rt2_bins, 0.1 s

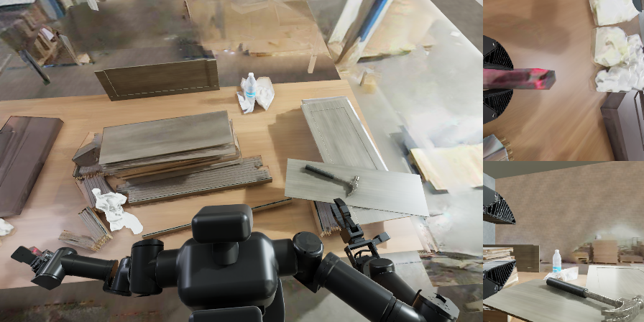R 244 -447 282, 98 18 0, -1 0 -100, 45. L 196 865 69, 40 64 -65, 85 -52 1, 23. Camera -175 -42 1289, 55 -3 -83, -8 -100 -2

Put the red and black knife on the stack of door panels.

0 128 128 128 128 128 128 146 128 129 142 128 128 128 255
